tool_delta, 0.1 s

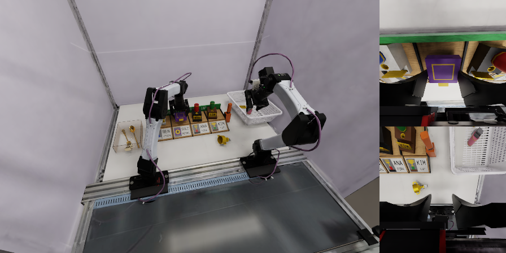R 361 525 725, -10 83 55, 98 0 19, 60. L -68 670 842, -4 95 32, 98 -2 18, 78. Camera 756, 0 68 74, 100 0 0

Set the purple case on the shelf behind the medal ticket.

R500500500500500500501 L504499516501504499459
